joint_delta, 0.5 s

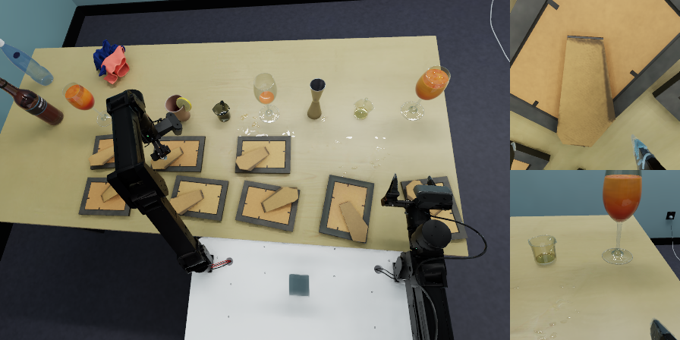R joints 0 2 -1 -1 2 5, 245 -308 132, 100 -3 -9, -4 -99 -9, 88. L joints 24 122 112 -82 -5 76, 361 474 92, -8 7 -99, -80 -60 2, 78. Camera -14 11 943, 33 14 -93, 5 -99 -13

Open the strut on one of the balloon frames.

L509497392613526506499
